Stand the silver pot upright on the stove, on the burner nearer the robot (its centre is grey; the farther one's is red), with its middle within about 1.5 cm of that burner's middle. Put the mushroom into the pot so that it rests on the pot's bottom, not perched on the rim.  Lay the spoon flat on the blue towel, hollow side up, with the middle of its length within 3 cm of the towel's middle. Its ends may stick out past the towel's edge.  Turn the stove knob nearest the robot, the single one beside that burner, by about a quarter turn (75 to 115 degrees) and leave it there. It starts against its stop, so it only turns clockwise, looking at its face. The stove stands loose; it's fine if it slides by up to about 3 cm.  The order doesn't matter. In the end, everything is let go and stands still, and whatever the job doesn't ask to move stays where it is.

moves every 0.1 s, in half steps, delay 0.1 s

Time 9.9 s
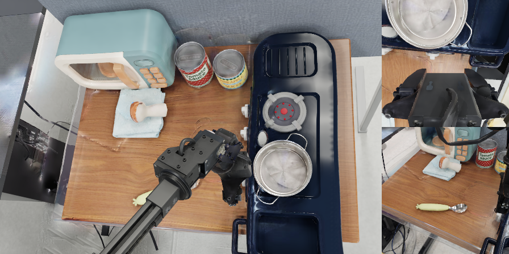C565 R471662282502599490502510599048

R487554501523508502500
R491568505527502502500
R496574505529500503500
R497560501523502502500
R500546496514504503500
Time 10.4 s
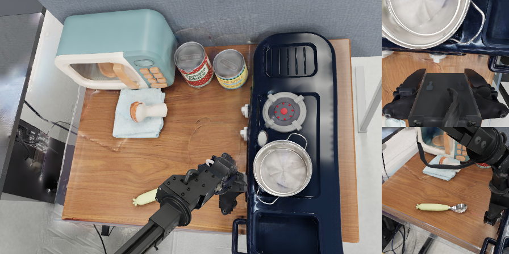C565 R469676284503599515504484599048

R500524496507502503500
R498510495
hold
hold
hold
hold
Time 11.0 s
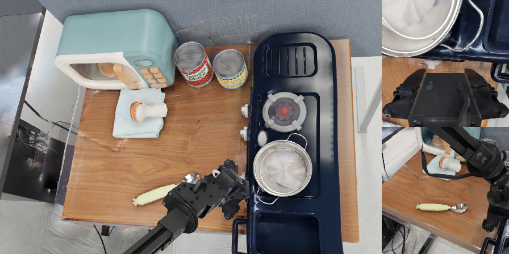C565 R469679284502598518504481598048

hold
hold
hold
R497498507
R494494515
R495496513
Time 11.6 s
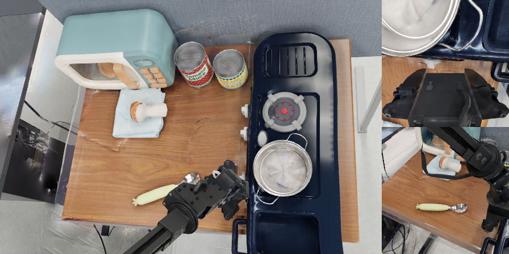C565 R469679283501598519505481598048

R495500507
R498498506
R498498506
R498498506
R498498506
R498498506
R498498506
R498498506
R498498506
R498498506
R498498506
R498498506
R498500506
